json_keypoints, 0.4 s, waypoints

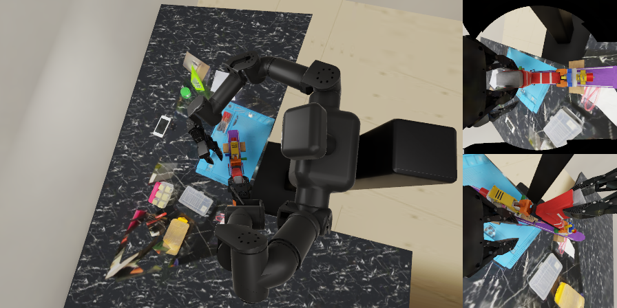R 363 46 122, -45 37 -81, 81 55 -20, 40. L 234 122 206, 15 -43 -89, 95 30 2, 46. Camera 245 211 1259, 4 -19 -98, -98 -21 0
{"right": {"points": [417.0, 2.1, 220.2, 338.8, 29.8, 128.4, 387.8, 63.0, 116.6]}, "left": {"points": [215.7, 173.8, 313.2, 265.4, 132.1, 207.1, 202.5, 112.5, 205.8]}}

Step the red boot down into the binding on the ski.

{"right": {"points": [417.7, 2.1, 219.5, 338.6, 30.2, 128.6, 387.8, 63.3, 116.2]}, "left": {"points": [222.6, 159.5, 307.8, 246.6, 118.3, 197.2, 227.4, 112.4, 197.1]}}
